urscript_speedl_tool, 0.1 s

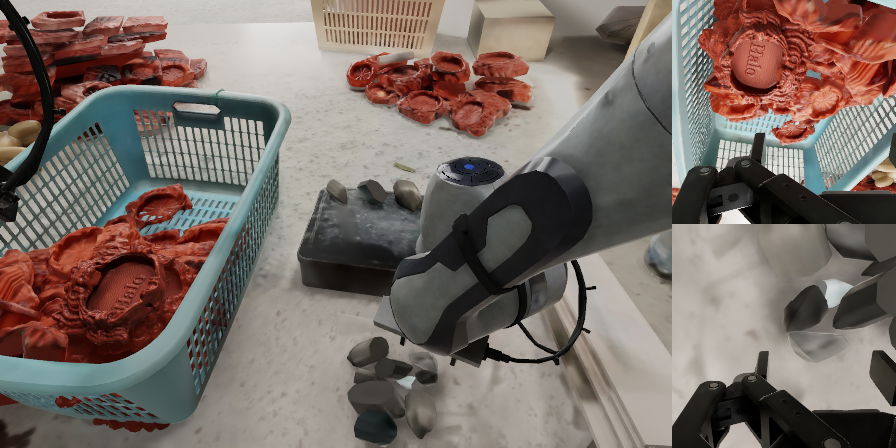R 144 626 412, 1 100 1, -89 1 45, 75. L -348 282 330, -3 88 47, -100 0 -7, 88. Camera 672, 0 66 75, 100 0 0

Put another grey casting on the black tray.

speedl(in_tool([0.000, -0.001, 0.040, 0.00, 0.00, 0.00]), a=5) # right
rq_move(39) # right
speedl(in_tool([0.000, 0.000, 0.000, 0.00, 0.00, 0.00]), a=5) # left
rq_move(0) # left
